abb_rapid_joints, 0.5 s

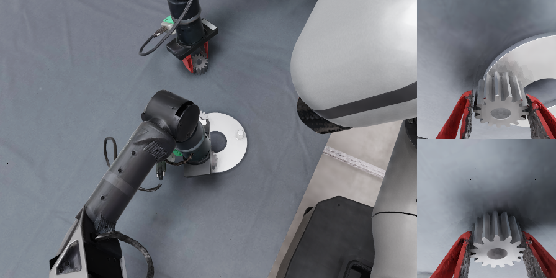R joints 19 145 -89 -7 -80 78, 414 -211 24, -22 8 -97, -36 -93 0, 42. L joints -15 169 -73 18 85 -124, 292 -5 39, -19 -11 -98, 48 -88 0, 42. Camera 179 217 814, 16 -32 -93, -90 -44 0
T_ROB_R: MoveAbsJ [18.9,144.6,-89.0,-6.8,-79.7,78.1], vmax, fine, tool0;
T_ROB_R: g_MoveTo 42.2;
T_ROB_L: MoveAbsJ [-14.5,168.6,-72.6,18.2,84.8,-124.2], vmax, fine, tool0;
T_ROB_L: g_MoveTo 42.2;

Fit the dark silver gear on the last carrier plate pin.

T_ROB_R: MoveAbsJ [18.7,144.7,-89.1,-7.0,-79.4,78.1], vmax, fine, tool0;
T_ROB_R: g_MoveTo 28.2;
T_ROB_L: MoveAbsJ [-13.2,168.6,-73.4,19.5,84.7,-123.4], vmax, fine, tool0;
T_ROB_L: g_MoveTo 62.0;
